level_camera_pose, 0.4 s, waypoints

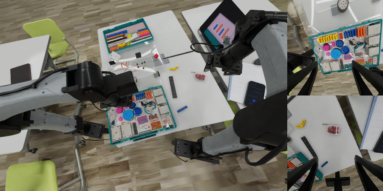R 297 449 286, 1 99 13, 96 3 -27, 87. L -150 440 147, -3 99 17, 100 3 5, 83. Camera 618, -9 93 36, 100 10 0
R574612322501599513596503473087 L463610287497599517600503505083

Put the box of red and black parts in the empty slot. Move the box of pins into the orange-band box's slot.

R575628336499600500594501467086 L497624265498600502597502523082
